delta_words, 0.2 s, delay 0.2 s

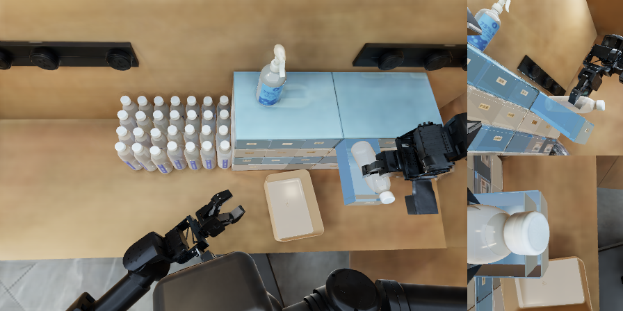R 425 681 204, 1 100 6, -100 1 -2, 53. L 44 746 136, 79 -18 59, 42 85 -31, 88. Camera 1029, 4 94 34, 100 -4 0

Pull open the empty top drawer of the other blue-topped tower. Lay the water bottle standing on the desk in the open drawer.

R left 2 down 22 away 24 tipaway 3 tipleft 1 close 13 L tipaway 0 open 1
